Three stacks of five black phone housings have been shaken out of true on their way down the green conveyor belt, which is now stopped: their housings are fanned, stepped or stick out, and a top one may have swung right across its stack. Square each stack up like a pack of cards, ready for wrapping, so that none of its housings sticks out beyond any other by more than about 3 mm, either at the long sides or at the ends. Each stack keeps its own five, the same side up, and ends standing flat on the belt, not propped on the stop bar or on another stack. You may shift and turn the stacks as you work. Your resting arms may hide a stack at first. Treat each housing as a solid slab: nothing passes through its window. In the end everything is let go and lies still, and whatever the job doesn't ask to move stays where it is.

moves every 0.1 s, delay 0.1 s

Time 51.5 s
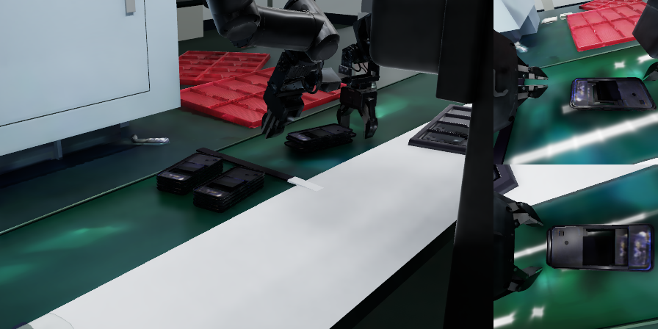C520 R571625639500600500445500583084e638533611 L511613603471584545547554430012e496529524

R500495499500500500476 L510528505
R501495500500500500483 L510527502
R501498500500500499479 L505518499
R501499500500500499482 L503512501
R487500492501500500487 L504507499
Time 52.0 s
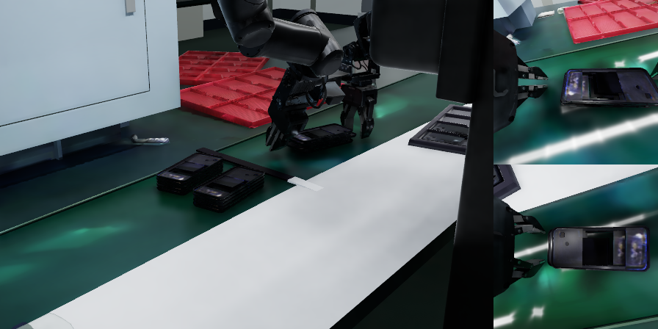C520 R571624639501600500445500583046e638533611 L514622605470584546546555430012e501532525

R477500486 L507504497
R472500482 L505501499
R482499491 L505501499
R486499493 L503500499
R487499493 L503500499
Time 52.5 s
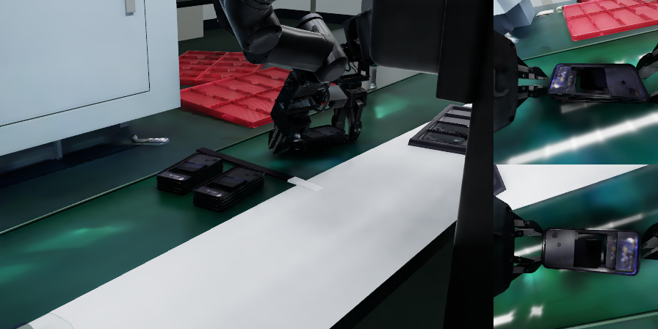C520 R563624634501600501445499583043e633536609 L516623605470584545546554430012e503535524

R486500491 L503500500
R488500493 L503500500
R490500495 L503500499
R491499495 L503500500
R491499495 L503500500
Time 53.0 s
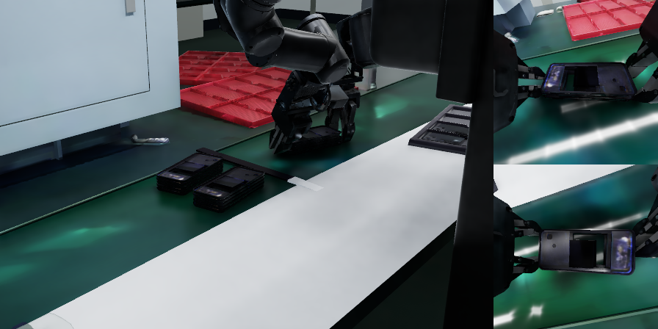C520 R558624631501600501445499583043e629538608 L516623605470584545546554430012e504536523

R491499494 L503501499
R491500494 L502500500
R493500495 L503500500
R493499496 L503500500
R494499496 L503500500
